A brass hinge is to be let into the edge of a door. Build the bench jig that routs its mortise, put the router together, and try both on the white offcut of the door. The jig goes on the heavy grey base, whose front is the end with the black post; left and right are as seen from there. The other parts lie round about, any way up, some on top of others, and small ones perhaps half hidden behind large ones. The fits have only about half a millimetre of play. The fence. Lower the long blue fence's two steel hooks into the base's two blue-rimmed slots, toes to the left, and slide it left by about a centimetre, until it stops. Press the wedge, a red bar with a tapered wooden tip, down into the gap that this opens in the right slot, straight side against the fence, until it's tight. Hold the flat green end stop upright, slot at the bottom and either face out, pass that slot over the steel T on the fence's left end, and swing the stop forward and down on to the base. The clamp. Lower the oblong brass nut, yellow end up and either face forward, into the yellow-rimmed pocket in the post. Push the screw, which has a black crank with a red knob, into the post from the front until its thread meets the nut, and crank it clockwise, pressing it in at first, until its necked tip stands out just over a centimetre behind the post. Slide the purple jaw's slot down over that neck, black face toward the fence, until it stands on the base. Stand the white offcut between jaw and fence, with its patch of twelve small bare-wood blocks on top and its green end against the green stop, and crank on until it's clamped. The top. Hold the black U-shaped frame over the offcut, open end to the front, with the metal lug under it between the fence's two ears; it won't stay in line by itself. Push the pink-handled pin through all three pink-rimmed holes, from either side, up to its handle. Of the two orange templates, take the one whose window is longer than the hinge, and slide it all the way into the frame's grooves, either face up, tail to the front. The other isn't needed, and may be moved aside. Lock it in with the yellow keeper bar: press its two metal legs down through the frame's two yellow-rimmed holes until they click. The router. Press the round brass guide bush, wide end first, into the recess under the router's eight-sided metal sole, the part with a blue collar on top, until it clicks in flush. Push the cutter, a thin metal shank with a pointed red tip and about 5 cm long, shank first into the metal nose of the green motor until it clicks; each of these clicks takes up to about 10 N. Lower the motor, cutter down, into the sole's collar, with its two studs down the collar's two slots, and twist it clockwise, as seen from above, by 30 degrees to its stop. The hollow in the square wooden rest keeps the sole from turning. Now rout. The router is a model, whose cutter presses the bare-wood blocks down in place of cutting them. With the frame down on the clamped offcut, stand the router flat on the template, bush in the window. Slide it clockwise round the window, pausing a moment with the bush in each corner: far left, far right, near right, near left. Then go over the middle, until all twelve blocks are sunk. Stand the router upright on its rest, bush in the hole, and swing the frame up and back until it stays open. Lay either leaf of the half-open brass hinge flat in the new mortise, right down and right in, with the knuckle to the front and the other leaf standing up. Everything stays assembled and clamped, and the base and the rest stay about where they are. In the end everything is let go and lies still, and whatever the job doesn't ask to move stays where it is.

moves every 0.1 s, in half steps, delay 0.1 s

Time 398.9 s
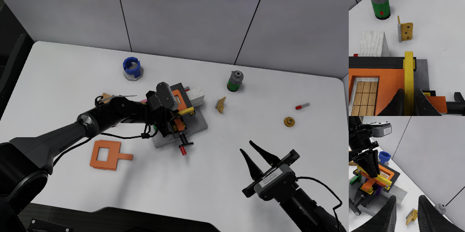C568 R540653294448519583573460555021 L500690329566570527538500408009

L502510500
L502512500
L502516500
L502518500
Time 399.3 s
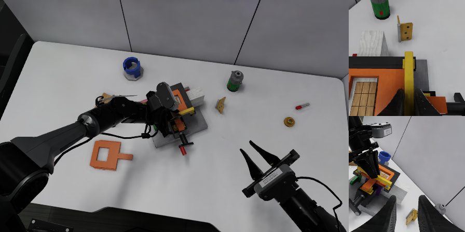C568 R540653294448519583573460555021 L500690330566570527538499408009

L500520500
L500500500500500500492
hold
hold
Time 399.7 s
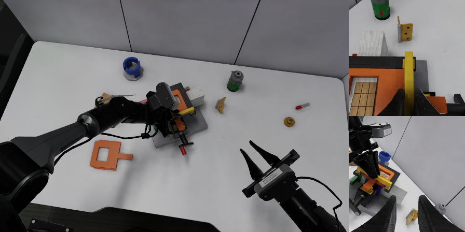C568 R540653294448519583573460555021 L500690330567569527539499408009

hold
L500506500
L500508500502502502492
L500512500
L500516500
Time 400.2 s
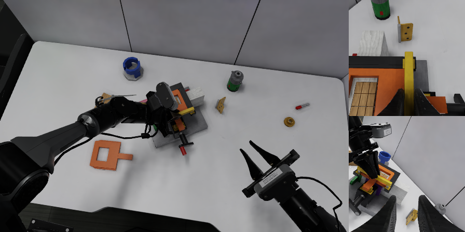C568 R540653294448519583573460555021 L500690330567569527539499408009

L500522498
L499526496501504504492
L497530494499504506492
L497534494499504506492
